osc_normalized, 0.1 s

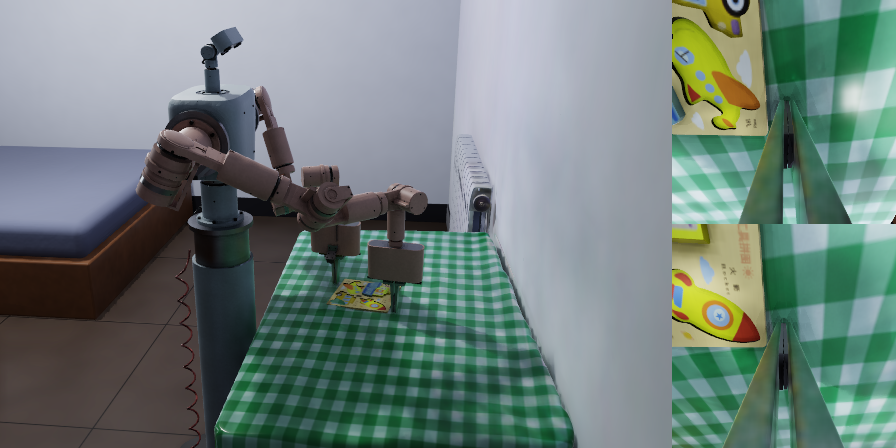R 505 -100 18, 1 -1 -100, 98 -20 1, 0. L 324 78 13, 1 -1 -100, -98 20 -1, 0. Camera 518 -1776 869, -10 93 -34, 99 10 0

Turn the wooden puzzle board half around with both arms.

[0.000, 0.000, 0.000, 0.006, -0.006, 0.003, 1.00, 0.001, 0.003, -0.001, 0.000, 0.000, 0.000, 1.00]
